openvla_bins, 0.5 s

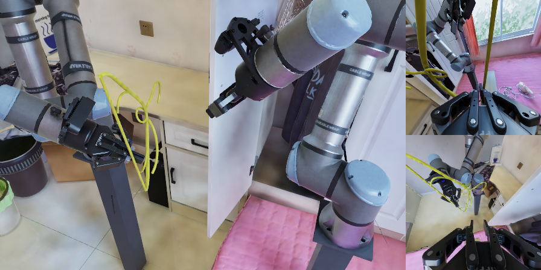R 28 -56 664, -50 33 80, 62 -52 59, 30. L -149 53 750, 89 41 19, -23 79 -57, 6. Camera 974, 0 -76 -65

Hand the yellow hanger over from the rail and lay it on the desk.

131 117 125 128 129 129 88 123 120 122 129 126 127 0
